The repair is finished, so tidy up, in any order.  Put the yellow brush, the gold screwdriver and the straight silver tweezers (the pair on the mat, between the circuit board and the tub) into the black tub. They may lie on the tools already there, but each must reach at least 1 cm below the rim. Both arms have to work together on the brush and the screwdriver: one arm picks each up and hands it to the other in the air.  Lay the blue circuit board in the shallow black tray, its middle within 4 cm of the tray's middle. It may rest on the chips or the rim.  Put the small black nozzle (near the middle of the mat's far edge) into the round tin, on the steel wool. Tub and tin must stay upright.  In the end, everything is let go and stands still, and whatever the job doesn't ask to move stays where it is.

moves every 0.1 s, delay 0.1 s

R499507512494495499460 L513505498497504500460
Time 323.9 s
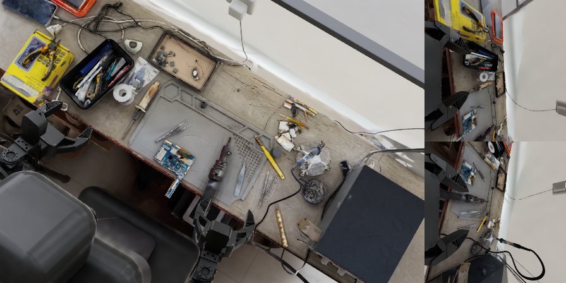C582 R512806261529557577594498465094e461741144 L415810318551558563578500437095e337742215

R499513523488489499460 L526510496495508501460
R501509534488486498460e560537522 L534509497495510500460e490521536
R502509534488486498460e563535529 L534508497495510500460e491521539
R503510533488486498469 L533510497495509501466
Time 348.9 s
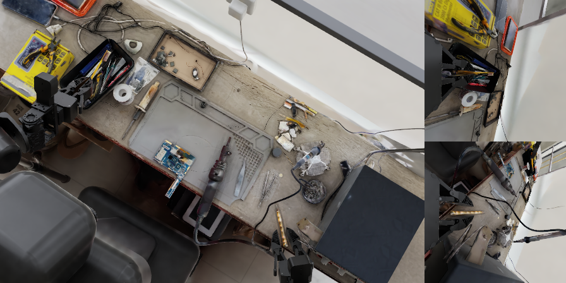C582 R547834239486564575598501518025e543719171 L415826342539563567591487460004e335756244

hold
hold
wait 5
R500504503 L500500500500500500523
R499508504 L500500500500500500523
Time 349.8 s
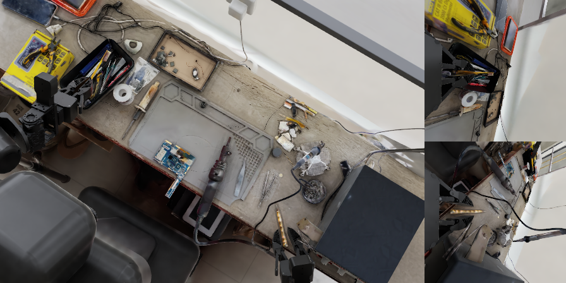C582 R548834240486564576598501518025e543719171 L415826342539563567591487460005e335756244

R499509504 L500500500500500500519
R500507503 L500500500500500500508
R500507503
R499507503
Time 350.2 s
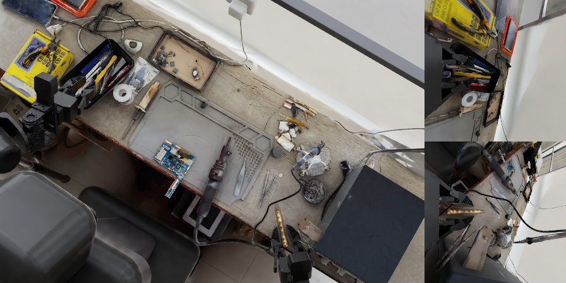C582 R547837241485564576598501518025e543722172 L415826342539563568591487460025e335756244

R499507503
R501504502
R501502501
hold
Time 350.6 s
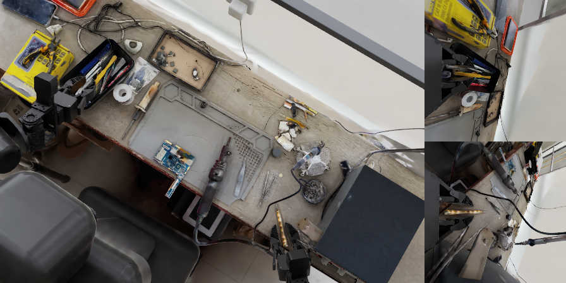C582 R547838242485564576598501518025e542724173 L415826342539563568591487460025e335756244

hold
hold
R500501499500500500483 L500500500500500500505
R500501499500500500483 L500500500500500500505
R500500499500500500487
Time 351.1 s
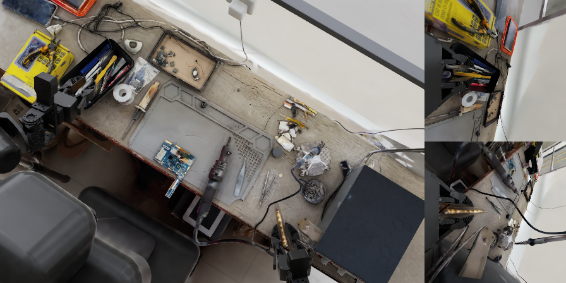C582 R547839242486564576598501518016e542724173 L415826342539563568591487460027e335756244

hold
hold
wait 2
R500500500500500500505 L501494498
L501489497
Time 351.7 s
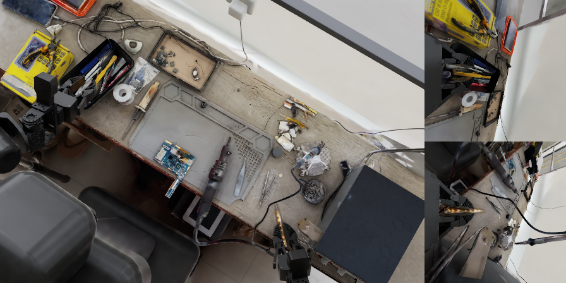C582 R547839242486564576598501518011e542725173 L415826342539563568591487460029e334756244

R496489492507504501500 L501486496
R492477485514508501500 L499486496
R488478475514509502500 L502486495499500499500
R487477476515509502500 L503486494498501497500
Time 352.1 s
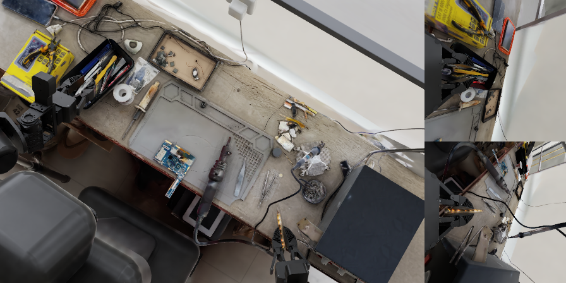C582 R546831240491552585599500511011e540727171 L416821341539562567591486460029e333755243

R488476478515510502500 L505488494497502495500
R486477480515510503500 L506491494496502494500
R481482493512508506500 L507494495496502494500
R475487505509506509500 L506496496497502493500
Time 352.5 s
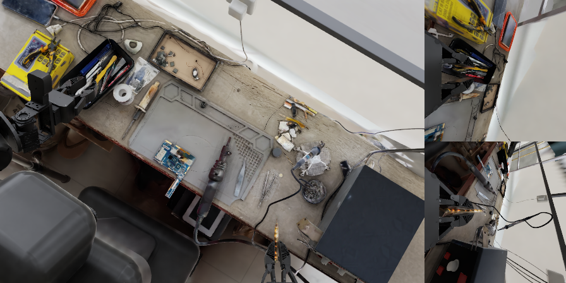C582 R540821232501532595600503497011e534733167 L418816339546562564588477459029e332754242

R475490518507503511500e494503494 L506498496496502493500
R474495524504501512500e497500495 L505499496496502494500
R478496527503501512500 L506499497496502494500
R477496527503500511500 L506500497496502493500
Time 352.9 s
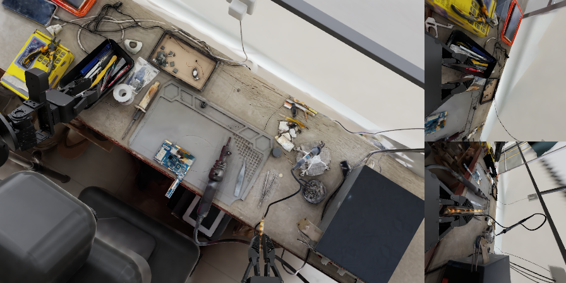C582 R530818239501525597598519494011e532735165 L422815337554560559584466457029e331754242

R477496528502500511500 L506500498496502493500
R474496528502499512500 L506499498497502493500
R474495528503499512500 L507498499497502493500
R475496527503500511500e495507500 L506499498496502493500
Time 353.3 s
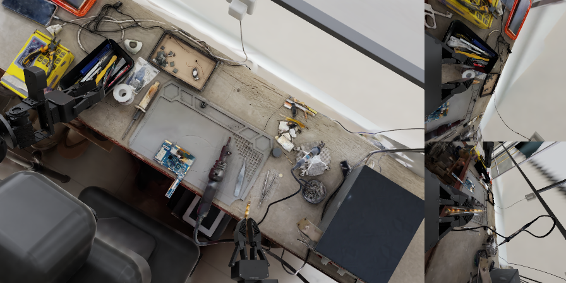C582 R521817249497522597594534495011e532736167 L425815336562557554578455457029e332754243

R474497528502500511500e494508500 L507499498496502493500
R477496527502500512500 L507500498496502494500
R476496527503500512500 L507500498496502493500
R476495528503500511500 L507499498497502493500
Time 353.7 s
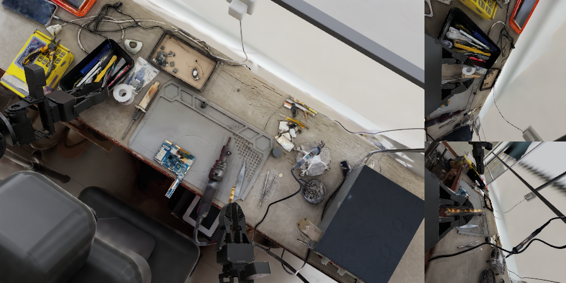C582 R511817259493519598587549497011e531739168 L429814334570553548571445457029e332754244

R475496529503500512500 L507499497497502493500
R476495529503500512500 L509498497496502493500
R475495528503499512500 L509499497496502493500
R476495528503499512500 L510499496496502493500
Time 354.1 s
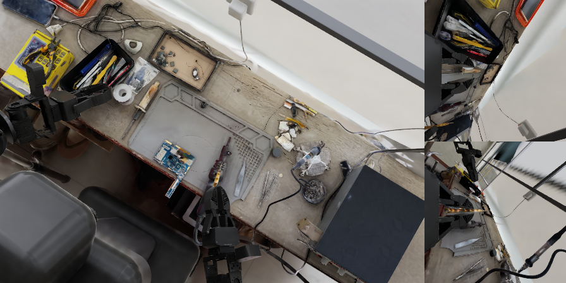C582 R501816269490515598577563498011e528744171 L432813333576547544564435458029e333755245

R476496528503500512500 L510500495496502493500
R476496529503500512500e486516506 L511500495496502493500
R476496528503500512500e485516506 L511500495496502493500
R478496527502500512500 L511499494496503493500
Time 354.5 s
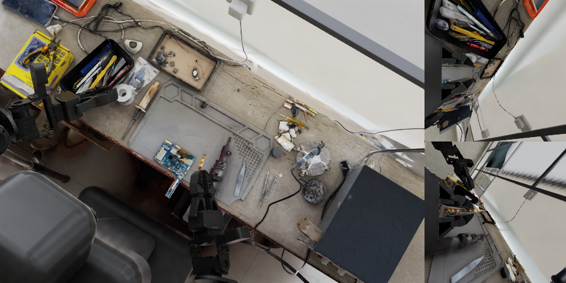C582 R492815279487511599567574501011e524749174 L435813332582542540557428460029e334757246

R475496527502500512500 L512499494496503493500
R477494529503500512500 L512500495496502493500
R476496528503499512500 L512499494496502493500
R478497528503500511500 L512499494495503493500
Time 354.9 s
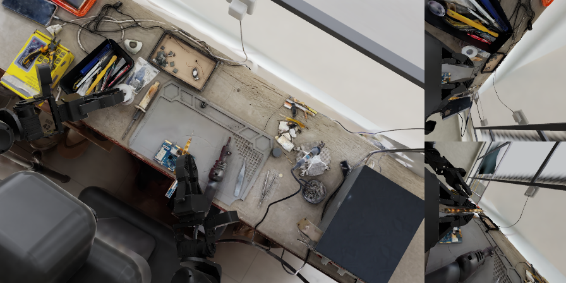C582 R481814290485505599551586503011e518756179 L441812330587534534546420462029e337759248

R477497528503500512500 L513499494495503493500
R476497528503499512500 L513499495496502493500
R478497528502500512500e477515512 L514499493496502493500
R478497528502500512500e475514512 L514499493496502493500
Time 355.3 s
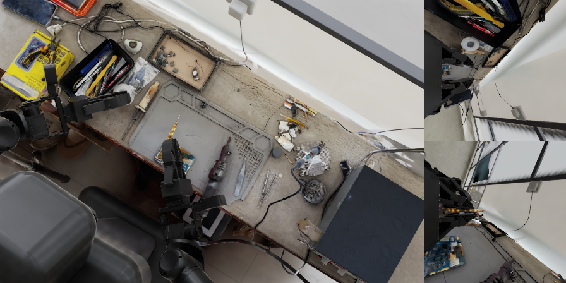C582 R472814299484500599537593506011e512762185 L445811328591528530538414466029e339761249

R478498526502500512500 L514499493496503492500
R478499526502500512500 L514499493496503492500
R480497526503500511500 L513499494496502494500
R483497523502500509500 L512499495497502495500
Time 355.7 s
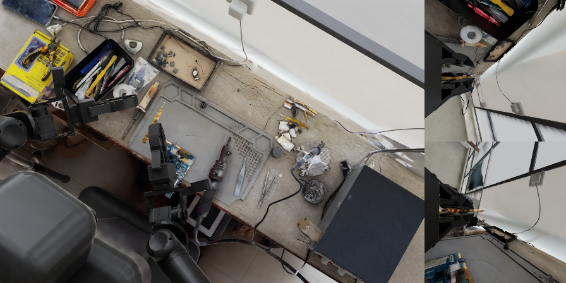C582 R461813311485494599517598509011e502767191 L451811325595518525526408470029e343763251

R487499518501500507500 L510499495497502495500
R493499510501500504500 L511501498498501497500
R499499504 L512502501
R502500502 L512501502
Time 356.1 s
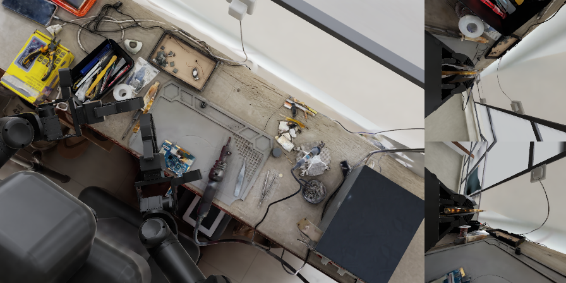C582 R456812316485491598509599510011e497769196 L455810324596514523520406472029e346765252

R501499502 L509501502
L508501501
L508501501
L508501501e501501507
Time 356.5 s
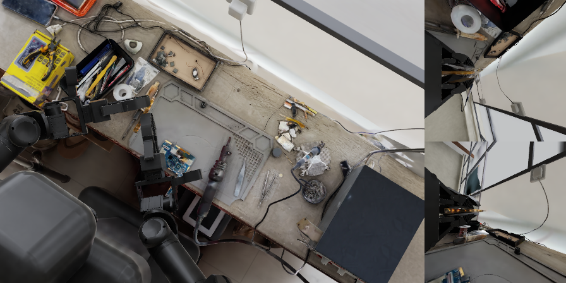C582 R456812317485491598509599510011e497769196 L459811325596514523520406472029e348766254

L507502501e500500508
L504502500
L502500500
hold
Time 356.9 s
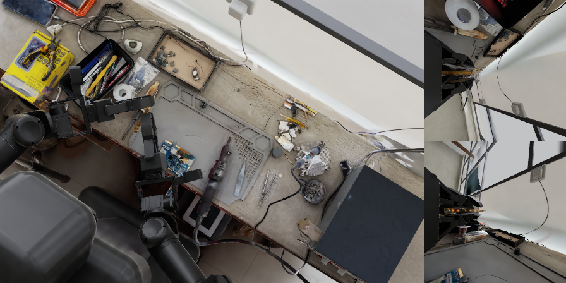C582 R457812317485491598509599511011e497769196 L461811325596514523520406472029e349767256

hold
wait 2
L500500499500500500478
L500500499500500500478
L500500499500500500483
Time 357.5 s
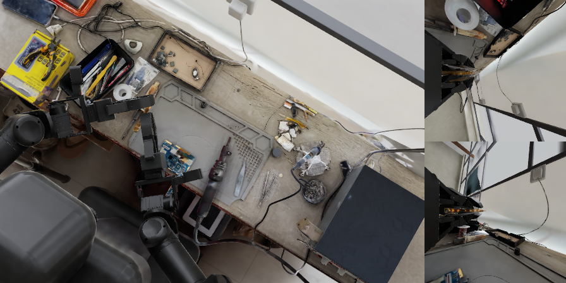C582 R457812317485491598509599511011e497769196 L461811326596514523520406472019e349767256

L500501500500500500495
hold
hold
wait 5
R500500500500500500521
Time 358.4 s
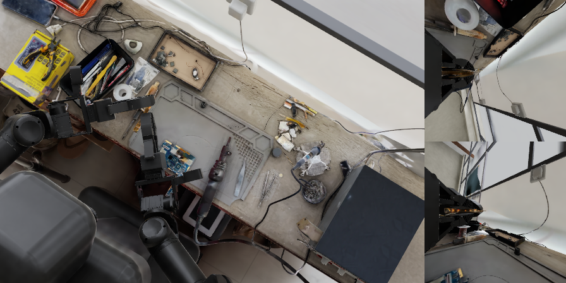C582 R457812317485491598509599510011e497769196 L461811326596514523520406472009e349767256

R500500500500500500521
R500500500500500500517
R500500500500500500507
hold
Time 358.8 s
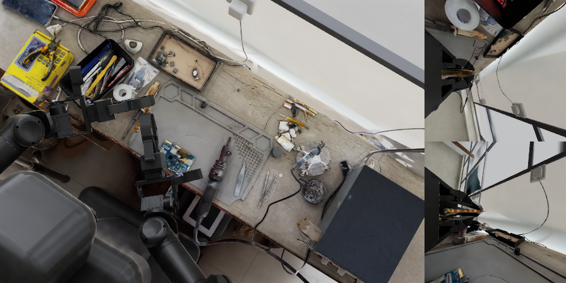C582 R457812317485491598509599510029e497769196 L461811325596514523520406472009e349767256

hold
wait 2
R504502490499500499500
R508504480498501498500
R515509486494502493500 L490502494503498508500
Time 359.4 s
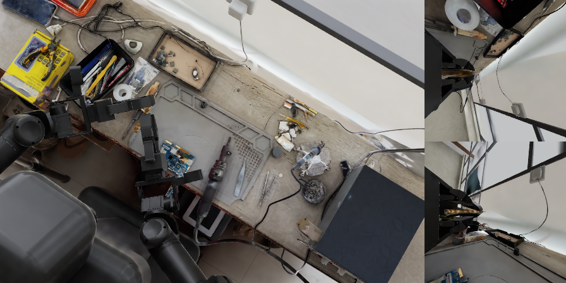C582 R458812315486491599510599510031e498769195 L461811325596514523520406472009e348766255

R518510499491502490500 L479505488506496515500
R521505510491502489500 L473506483507496517500
R521505513491502489500 L473507482507496518500
R518505512491502489500 L473506483507495518500
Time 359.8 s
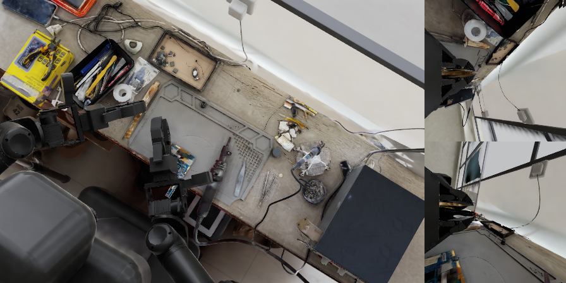C582 R465817315489506599524597497031e503767193 L454814321590531530541415466009e342762248

R516505510491503489500 L473505483507495517500
R514505508491503489500e504499503 L474505484507496517500
R512505507491502489500 L474505486507496517500
R513506506491502489500 L476504488507496517500
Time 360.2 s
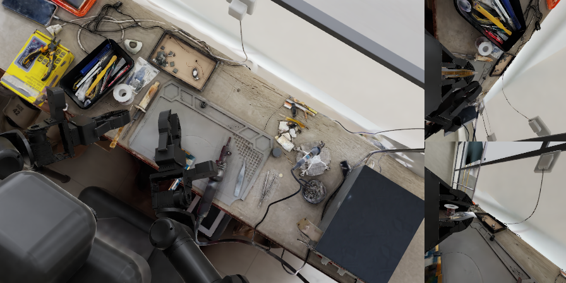C582 R472819320495521598539590482031e507766196 L443817316577550540563433462009e335756239

R512505506491502489500 L477504488506496517500
R511506505491502489500 L478503492506496517500
R510505505491502489500 L478503495507496517500
R510506505490502488500 L480502499507496517500
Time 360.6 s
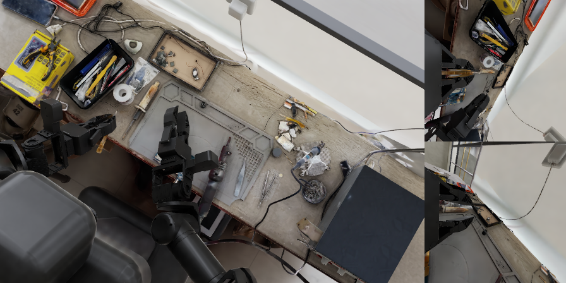C582 R477822322504535594551580468031e509765199 L433819314559563551581456461009e333751234

R509505505490502489500 L481502502506496517500
R508504505491502489500 L483500511506496517500
R507504505491502489500e497501509 L485499518507496517500
R508505505491502489500e496501510 L489495527507496515500
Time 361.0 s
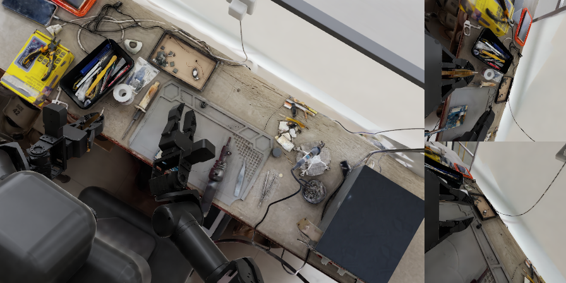C582 R482825324514547587562564455031e510765204 L424820317538571560591483463009e334752234

R510505504491503489500 L493495531506497513500
R510506504490503489500 L496493536506497511500
R508505505491502489500 L497493537505498509500
R508505504491502489500 L498494538504498508500
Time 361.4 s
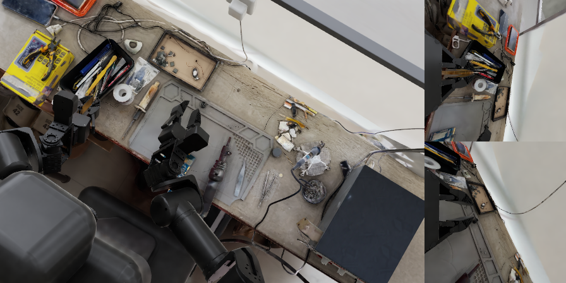C582 R486827325526556579569547445031e509765209 L420819329521571567594503467009e340759240

R509506503490502489500 L497494539505497509500
R508505504490502489500 L498494538505497509500
R509505504491502488500 L498494537504498508500
R504503503495501493500 L499496522502499504500
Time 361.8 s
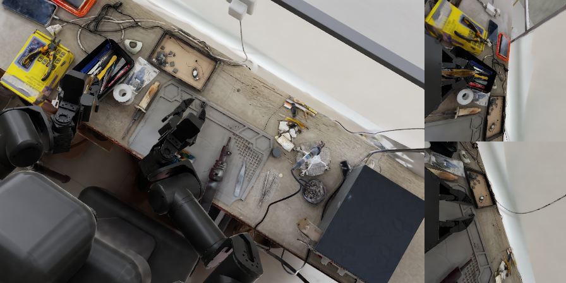C582 R489829327538561569573527437031e508764216 L419817343510569571594517470009e347765250

R504504502495501494500 L498503519502499504500
R506505501493502493500 L497510518502499505500e504503519
R505503503494502493500 L498510519502499505500e504502520
R503502502497501496500 L499505511
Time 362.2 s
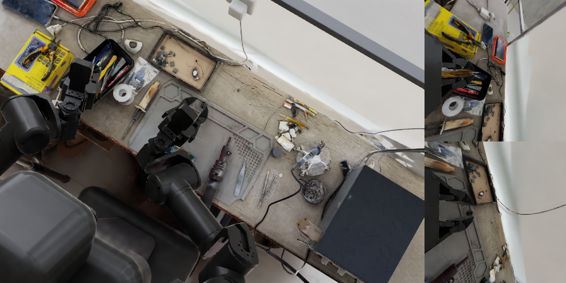C582 R492831327546563563573514433031e506764221 L418818351505568574593523473009e350767256

R502503500497500497500 L499507505
R503503499497500496500 L498510503
R502502501497500496500 L498511502
R502502500497500497500 L499509501
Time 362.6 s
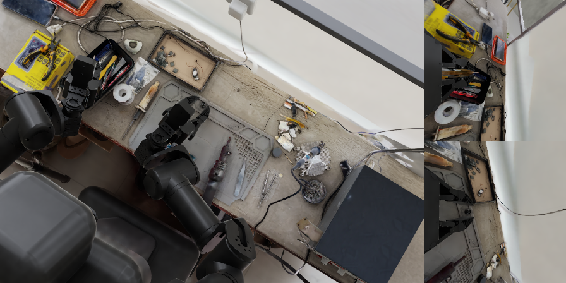C582 R493832328550563560573507432031e505764224 L417822354503567574593525473009e350767259

R502501500498501497500 L499508501
R502502500498501497500 L499508501
R501502500498500498500 L499507502500499501500
R502502500498500498500 L500507502
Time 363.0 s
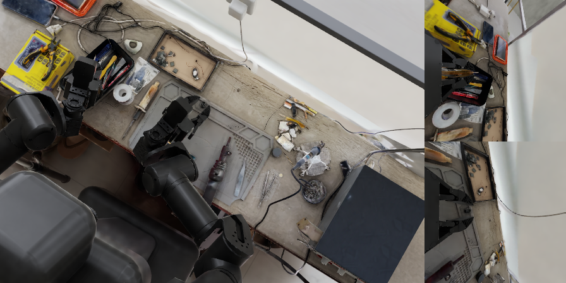C582 R493832328553563558572503431031e504764226 L417825354503567574593525473009e350767259

R501502500 L501504501
hold
hold
hold
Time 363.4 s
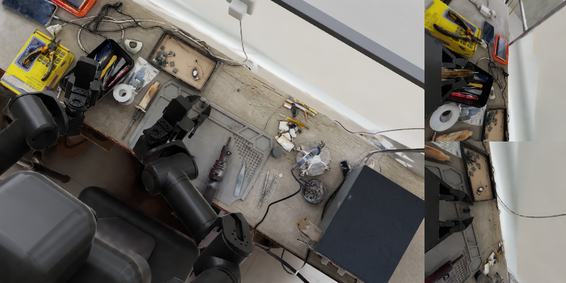C582 R494832328553563557572501431031e503763227 L417826355502567574593526474009e351768260

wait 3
R501503501 L500500500500500500517
R502506503 L500500500500500500517
R502506504 L501491498500500500514
R502505503 L502484496500500500506
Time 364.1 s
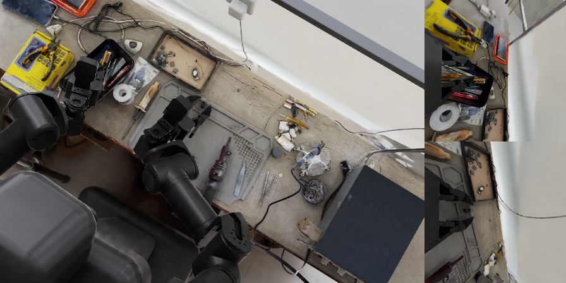C582 R494834329554563557573500431031e503763227 L417826355502567574593526474022e351768260

R502504503 L502482496
R501502502 L500491497
R501501502 L499493497
R501501502 L498493497
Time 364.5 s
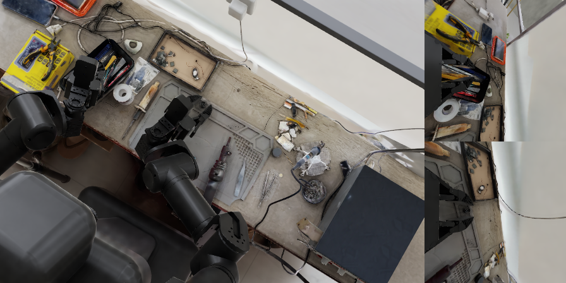C582 R495836329554563556573500431031e502764228 L418820354503567574593526474025e352768259

R501502502 L499492497
R501502503 L499493497
R501501502 L500494497e496498503
R501501502 L499494498e495498503
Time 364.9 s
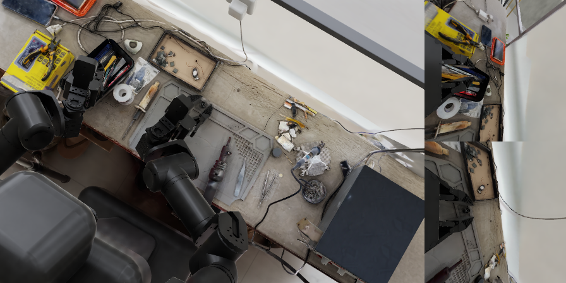C582 R495837330554563556573500431031e501764228 L419817352502567574593526474025e352768259

R501501502 L500492499
L500495499
L499498500
hold
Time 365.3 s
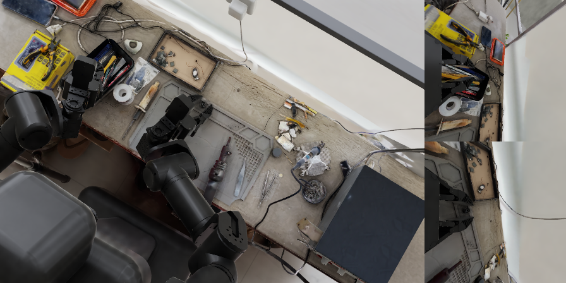C582 R495837330554563556573500431031e501764229 L419815352503567574593526474025e351767260

hold
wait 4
R500500500501500500478 L513500501500503500540
R500500500501500500478 L526499502499506501540
R500501499500500500483 L535498503499507501540
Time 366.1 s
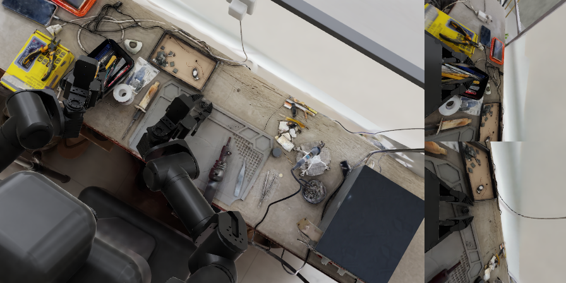C582 R495837331554562557572501431021e501764228 L421815352504568574592526471041e352768261

R499501499500500500493 L536497504499506500534
R497487497500500500495 L535498503499507500522
R495472494500500500495 L535498504499507501513
R503468490500503499495 L535498502498508501505
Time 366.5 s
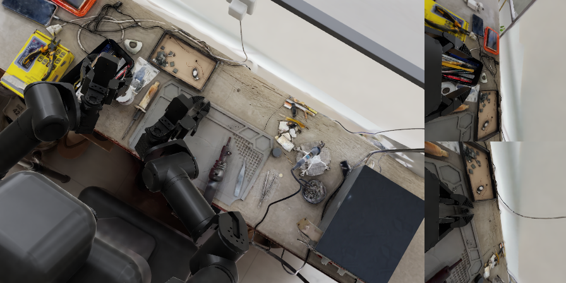C582 R495834329554563556572500431015e502763228 L435815353510569572589527462082e360770268

R511472486499506498504 L535498500498509501500
R521485482498509497500 L534499498498510501500e512498523
R528493481498510496500 L535501495498511501500e511497524
R531499478498511495500 L532502493498513502500
